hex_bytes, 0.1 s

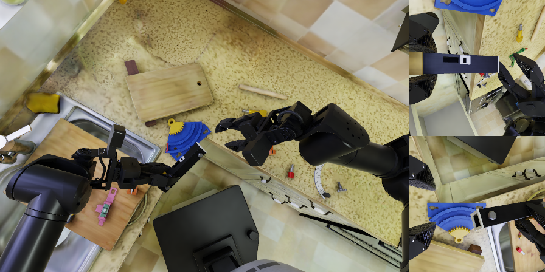R 152 652 126, -48 88 -1, -64 -34 69, 53. L 0 664 7, 91 40 -4, 31 -76 -56, 32. Camera 799, 14 97 19, 99 -14 0

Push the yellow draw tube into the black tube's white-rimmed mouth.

7D87FC7F980580082B6A88027FA7FF8087FF807FFF
